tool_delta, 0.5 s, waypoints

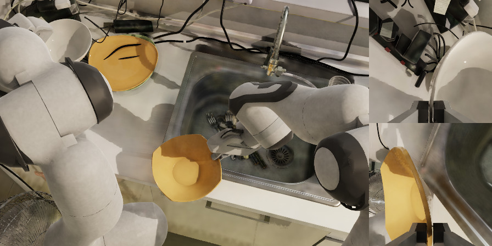R 96 1127 470, -69 65 -30, 60 76 26, 6. L -418 985 719, 35 88 33, 64 -48 60, 4. Camera 1415, 0 89 46, 100 0 0

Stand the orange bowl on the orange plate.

R506492490502501501494 L500500500500499500496
